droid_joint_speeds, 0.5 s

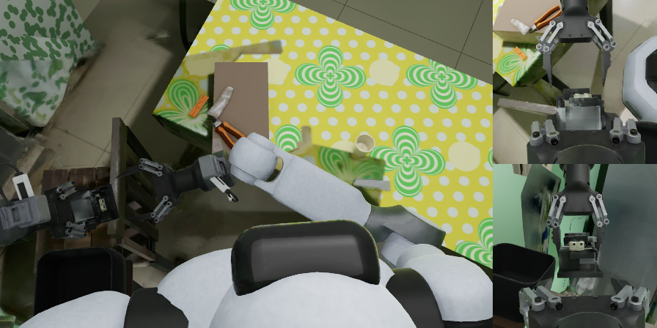R joints -39 75 -26 99 6 -10 -48, 279 277 853, -12 96 -24, 96 18 23, 90. L joints 24 33 39 -131 -33 -2 33, 260 330 868, 28 -38 -88, -96 -18 -23, 65. Camera 33 36 1736, 32 -3 -95, -8 -100 0

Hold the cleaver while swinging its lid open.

[0.08, 0.11, -0.15, -0.13, 0.02, 0.00, 0.14, 0.00, 0.00, 0.00, 0.00, 0.00, 0.00, 0.00, 0.00, 0.44]
